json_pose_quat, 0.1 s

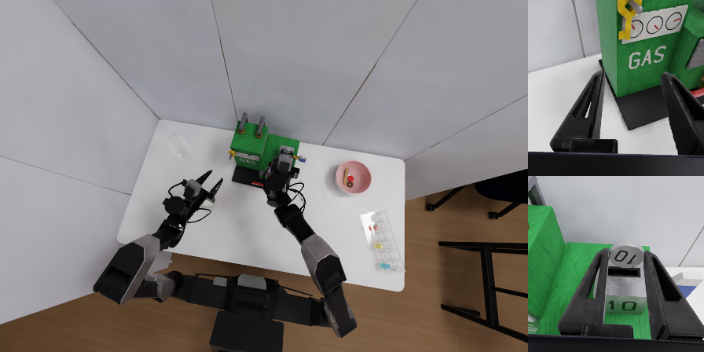R 532 -49 234, 97 -7 -21, -8 -100 0, 27. L 419 195 189, 89 -42 -16, -43 -90 0, 49. Camera 235 -16 952, 27 4 -96, 16 -99 0
{"right": {"position": [0.532, -0.049, 0.234], "rotation": [0.022, 0.777, -0.031, 0.628], "gripper": 0.027}, "left": {"position": [0.419, 0.195, 0.189], "rotation": [0.144, 0.744, -0.167, 0.631], "gripper": 0.049}}

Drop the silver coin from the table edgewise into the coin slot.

{"right": {"position": [0.534, -0.050, 0.231], "rotation": [0.025, 0.778, -0.032, 0.627], "gripper": 0.015}, "left": {"rotation": [0.144, 0.743, -0.168, 0.631], "gripper": 0.050}}
